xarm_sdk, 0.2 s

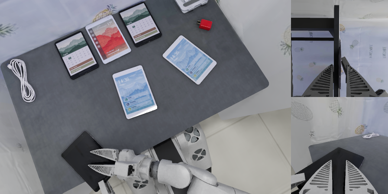R 170 269 22, 47 80 -38, 86 -50 0, 39. L 71 273 3, 100 9 0, 0 -1 100, 38. Base. Camera 169 55 774, 18 -8 -98, -41 -91 0
right.set_servo_cartesian([169.7, 269.1, 21.6, 179.5, -67.5, 60.3])
right.set_gripper_position(274)
left.set_servo_cartesian([71.0, 272.6, 2.9, 89.8, -0.4, 94.9])
left.set_gripper_position(269)
base.move(0.0, 0.0, 0.0)

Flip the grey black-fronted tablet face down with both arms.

right.set_servo_cartesian([160.7, 267.5, 14.5, 179.9, -66.6, 59.8])
right.set_gripper_position(285)
left.set_servo_cartesian([70.9, 272.3, 3.0, 89.9, -0.3, 94.9])
left.set_gripper_position(283)
base.move(-0.1, 0.1, 0.0)
